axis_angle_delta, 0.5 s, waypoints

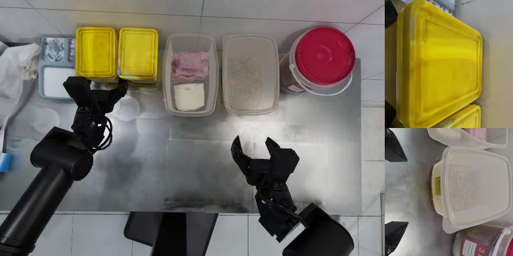R 379 -93 83, 66 20 -73, 29 -96 0, 89. L 428 434 21, 80 30 -52, 36 -93 0, 103. Camera 292 103 699, 8 -2 -100, 34 -94 4

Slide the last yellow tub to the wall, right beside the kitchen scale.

right position: 0.0 0.0 0.0; gripper: 9.0
left position: -9.0 -3.4 2.1; rotation: -0.44 0.88 0.19 0.6; gripper: 10.3
